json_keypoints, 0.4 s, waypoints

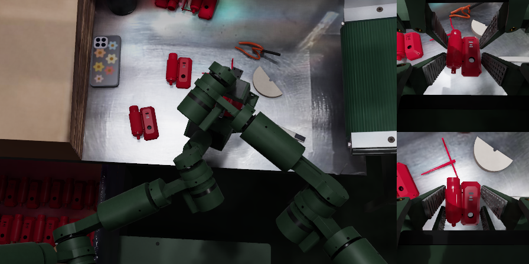R 558 -92 44, 29 -11 -95, -36 -93 0, 69. L 521 -77 46, 62 -24 -74, -36 -93 0, 69. Camera 68 -27 1157, 33 2 -95, 5 -100 0
{"right": {"points": [523.1, -78.1, 157.6, 574.3, -50.2, 43.7, 541.9, -132.9, 43.5]}, "left": {"points": [446.1, -47.9, 135.6, 504.8, -118.1, 46.2, 537.1, -35.5, 46.4]}}

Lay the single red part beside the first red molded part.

{"right": {"points": [519.8, -69.1, 177.8, 570.1, -44.3, 64.0, 540.1, -121.2, 63.9]}, "left": {"points": [442.1, -38.9, 155.5, 502.0, -106.5, 66.4, 532.1, -29.7, 66.5]}}
